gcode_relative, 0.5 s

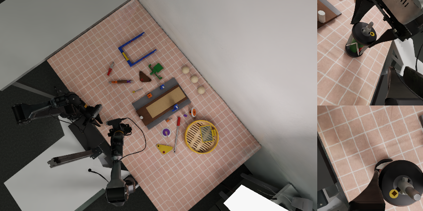R 187 5 116, 14 31 -94, 92 -39 1, 70. L 110 95 181, 3 -79 -61, -82 -37 44, 17. Camera 341 -178 1400, 9 11 -99, 78 -63 0

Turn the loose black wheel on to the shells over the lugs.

T1 G91 G1 X2.2 Y-1.5 Z0.3 A0.1 B0.0 C-17.6 S28.9
T2 G91 G1 X0.0 Y0.0 Z0.0 A0.0 B0.0 C0.0 S17.3
